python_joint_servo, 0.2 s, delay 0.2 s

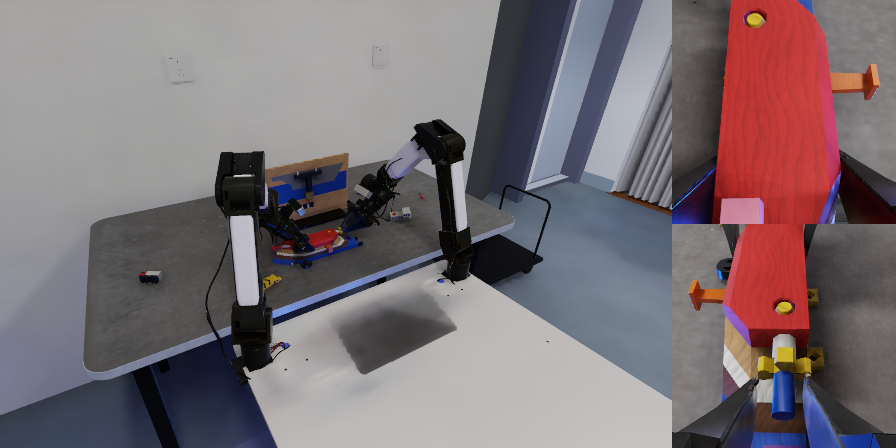R joints 8 104 57 -28 -59 -75, 311 -113 56, -2 86 -51, 100 0 -3, 22. L joints -28 103 61 -21 38 56, 301 28 47, 0 -70 -72, -100 1 -2, 54. Camera -577 430 666, 75 -43 -49, -50 -87 0
right.servo_j([0.140, 1.822, 0.994, -0.489, -1.036, -1.302])
right.gripper.move(0.022)
left.servo_j([-0.487, 1.806, 1.066, -0.368, 0.656, 0.973])
left.gripper.move(0.054)

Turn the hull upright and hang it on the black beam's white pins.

right.servo_j([0.106, 1.816, 1.013, -0.561, -1.046, -1.354])
right.gripper.move(0.023)
left.gripper.move(0.013)
